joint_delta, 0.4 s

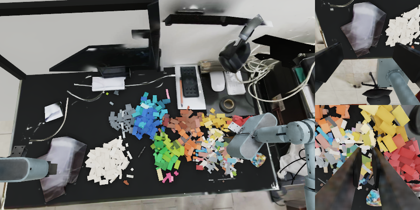R joints 166 -93 -92 -69 6 97 -41, 543 -206 53, 13 15 -98, 71 -70 -1, 16. L joints -150 -88 104 -113 -8 131 -17, 457 404 192, 2 -1 -100, -1 -100 1, 88. Camera 432 72 810, 31 -3 -95, -5 -100 1

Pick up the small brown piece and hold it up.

R497513508515501487459501 L500500500500500500500499
